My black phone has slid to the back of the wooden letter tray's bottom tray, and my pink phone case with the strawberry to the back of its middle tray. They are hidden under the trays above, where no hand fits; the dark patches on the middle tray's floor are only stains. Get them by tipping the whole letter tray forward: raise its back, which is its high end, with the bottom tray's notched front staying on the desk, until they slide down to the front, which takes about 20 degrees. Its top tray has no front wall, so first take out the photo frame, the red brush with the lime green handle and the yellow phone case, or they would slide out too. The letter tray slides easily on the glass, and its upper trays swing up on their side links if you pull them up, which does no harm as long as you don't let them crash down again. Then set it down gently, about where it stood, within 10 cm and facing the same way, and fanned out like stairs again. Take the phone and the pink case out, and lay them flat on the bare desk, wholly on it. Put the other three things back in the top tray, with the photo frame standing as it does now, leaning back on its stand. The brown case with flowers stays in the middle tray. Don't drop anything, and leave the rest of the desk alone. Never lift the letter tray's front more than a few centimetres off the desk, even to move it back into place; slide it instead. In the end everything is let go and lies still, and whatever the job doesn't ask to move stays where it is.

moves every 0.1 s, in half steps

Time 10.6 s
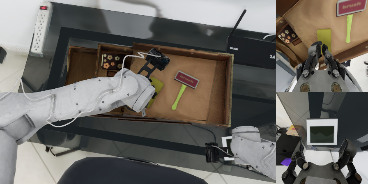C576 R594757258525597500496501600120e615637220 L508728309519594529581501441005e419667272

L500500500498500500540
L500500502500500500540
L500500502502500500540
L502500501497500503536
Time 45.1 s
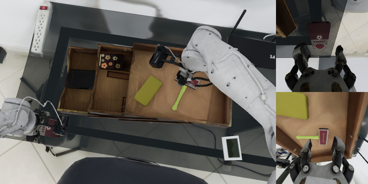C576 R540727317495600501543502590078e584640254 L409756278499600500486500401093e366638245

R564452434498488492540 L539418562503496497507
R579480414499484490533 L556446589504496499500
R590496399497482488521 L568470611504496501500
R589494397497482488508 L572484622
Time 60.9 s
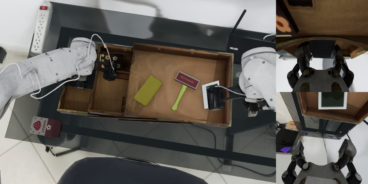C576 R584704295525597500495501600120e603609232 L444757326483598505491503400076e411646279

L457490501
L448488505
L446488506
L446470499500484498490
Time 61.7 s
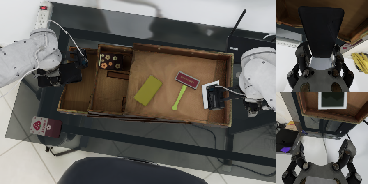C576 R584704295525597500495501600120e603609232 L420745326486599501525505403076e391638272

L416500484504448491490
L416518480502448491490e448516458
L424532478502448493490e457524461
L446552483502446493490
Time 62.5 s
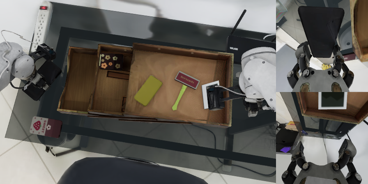C576 R584704295525597500495501600120e603609232 L401762323497600501581503442076e384648265

L498542490498492500490
L499524494
L501516496
L499510494500498498522
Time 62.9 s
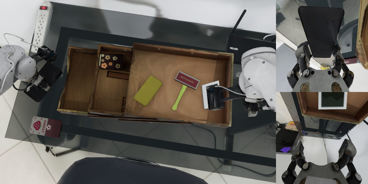C576 R584704295525597500495501600120e603609232 L401766323496600501583503444077e386651266

L502508493500498498522
L500506494498500500519
L502506491498500500505
L500506492
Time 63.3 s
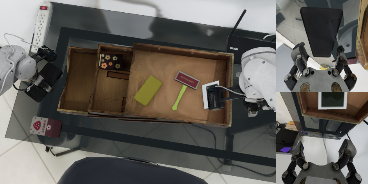C576 R584704295525597500495501600120e603609232 L401767323497600501583503444097e386651266

L500506492
L500506492
L500506492
L500506492
L500502494
hold
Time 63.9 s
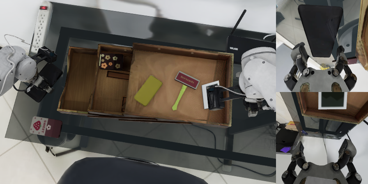C576 R584704295525597500495501600120e603609232 L401767322497600500583503444097e386651265

hold
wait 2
L500488500
L500476500
L501446506
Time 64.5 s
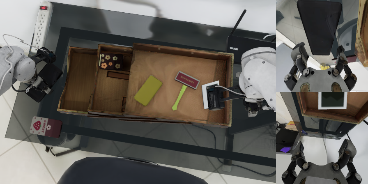C576 R584704295525597500495501600120e603609232 L401764320496600499583503444097e384649264

L502422508
L485416508
L472420505
L448434499
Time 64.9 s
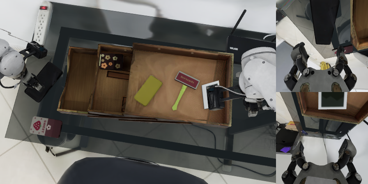C576 R584704295525597500495501600120e603609232 L396749320496600499583503444097e377641260

L433444497
L441462496
L461476500
L486488502
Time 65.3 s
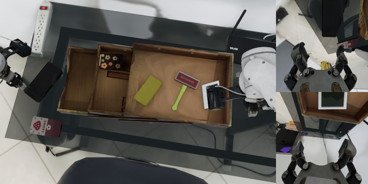C576 R584704295525597500495501600120e603609232 L386743319497600500583503445097e372637255

L495494503
L501496506
L501496506
L501496504e499506496
L499496504e497506497
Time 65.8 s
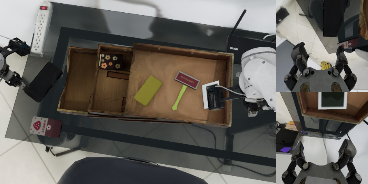C576 R584704295525597500495501600120e603609232 L386742319496600500583503444097e372637254

hold
hold
hold
hold
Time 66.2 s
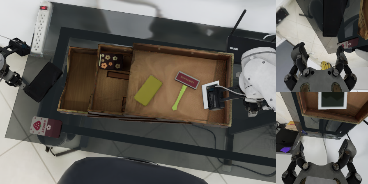C576 R584704295525597500495501600120e603609232 L386742319497600500583503444097e371638254

hold
hold
hold
hold
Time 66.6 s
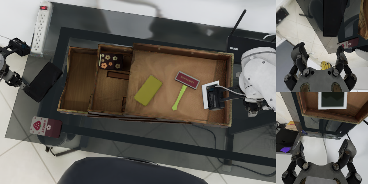C576 R584704295525597500495501600120e603609232 L386742319497600500583503444097e371638254

hold
hold
hold
hold
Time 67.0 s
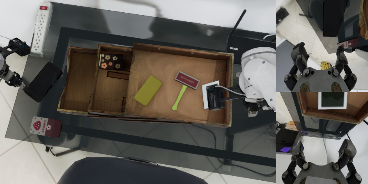C576 R584704295525597500495501600120e603609232 L385742319497600500583503444097e371638254

done
